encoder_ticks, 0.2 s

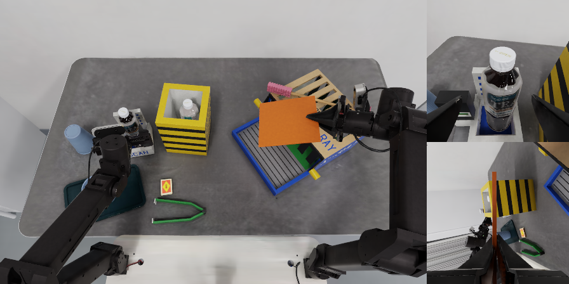R joints -15 89 92 -70 -67 22, 349 -238 321, 39 84 -38, -17 -34 -93, 4. L joints -11 68 36 7 -19 -10, 380 289 178, 88 17 -45, 19 -98 2, 88. Camera 2 8 893, 43 1 -90, 2 -100 0
1876,3057,3090,1246,1289,2296,4,1928,2826,2463,2127,1835,1939,88

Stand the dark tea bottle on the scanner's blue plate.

1876,3057,3090,1246,1289,2296,0,1910,2779,2464,2053,1820,1926,89
